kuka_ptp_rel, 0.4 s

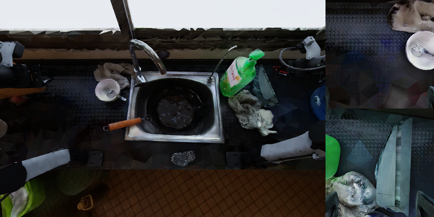R joints -27 101 99 -72 -18 -34, 366 -526 199, 38 16 -91, 19 -98 -9, 79. L joints 13 77 99 -85 5 10, 275 447 302, 46 1 -89, 2 -100 1, 98. Camera 30 1 725, 30 1 -95, 0 -100 -1

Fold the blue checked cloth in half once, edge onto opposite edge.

END
